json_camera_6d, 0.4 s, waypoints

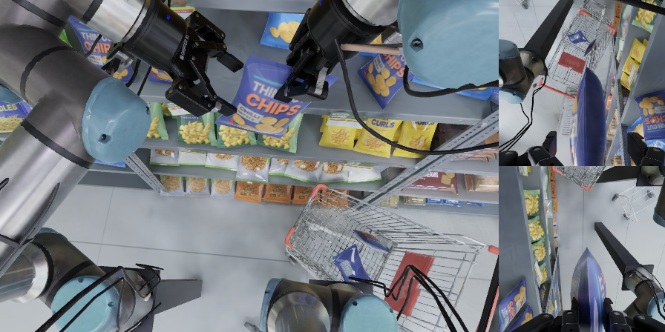R 51 -117 506, -40 33 85, -8 91 -40, 27. L -22 -118 532, 70 36 61, 11 -91 41, 78. Camera 840, 0 -31 -95
{"right": {"position": [0.051, -0.117, 0.506], "rotation": [0.911, 0.228, 0.344, -0.080, 0.915, -0.396], "gripper": 0.027}, "left": {"position": [-0.022, -0.118, 0.532], "rotation": [-0.705, 0.217, 0.675, 0.112, -0.905, 0.409], "gripper": 0.078}}

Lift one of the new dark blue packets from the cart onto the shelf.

{"right": {"position": [0.051, -0.117, 0.506], "rotation": [0.911, 0.228, 0.343, -0.079, 0.915, -0.395], "gripper": 0.000}, "left": {"position": [0.003, -0.103, 0.558], "rotation": [-0.707, 0.218, 0.673, 0.111, -0.905, 0.410], "gripper": 0.074}}
